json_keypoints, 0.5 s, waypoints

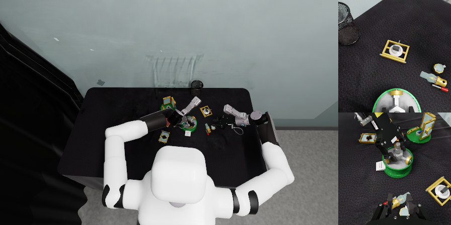R 489 -232 113, 16 80 -57, 98 -20 0, 25. L 519 -77 70, 39 -39 -83, -71 -70 0, 43. Camera -100 23 1249, 50 3 -87, 5 -100 0
{"right": {"points": [470.0, -328.9, 181.8, 467.0, -228.0, 113.2, 511.0, -236.9, 113.0]}, "left": {"points": [472.3, -30.2, 169.6, 496.5, -99.7, 69.7, 541.7, -55.3, 69.8]}}

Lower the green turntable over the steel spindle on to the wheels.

{"right": {"points": [475.3, -290.4, 184.2, 485.3, -191.0, 114.2, 526.8, -205.1, 113.8]}, "left": {"points": [443.5, 4.2, 216.6, 468.3, -65.8, 117.1, 513.5, -21.1, 117.2]}}
